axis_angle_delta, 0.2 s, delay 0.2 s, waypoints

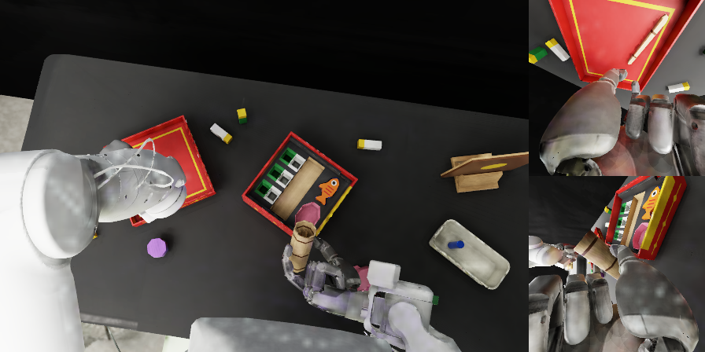R 309 -19 151, 81 55 -20, 49 -82 -29, 37, tips -51 -72 197, -49 -120 198, -26 -77 96, -8 -80 90, 10 -87 79. L 405 346 90, 0 0 -100, 5 100 0, 19, tips -45 81 192, -44 108 192, -25 79 99, -6 81 93, 14 87 84. Camera 257 46 1030, 19 3 -98, 18 -98 0

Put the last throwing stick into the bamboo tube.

right position: 0.0 0.0 0.0; rotation: 0.15 0.07 0.99 0.1; gripper: 0.0; thumb: 0.0 0.0 0.0; index: 0.0 0.0 0.0; ring: 0.0 0.0 0.0
left position: -0.1 -0.1 -1.1; rotation: 0.71 -0.39 -0.58 0.1; gripper: 2.2; thumb: 0.0 0.1 0.0; index: 0.0 -0.1 0.0
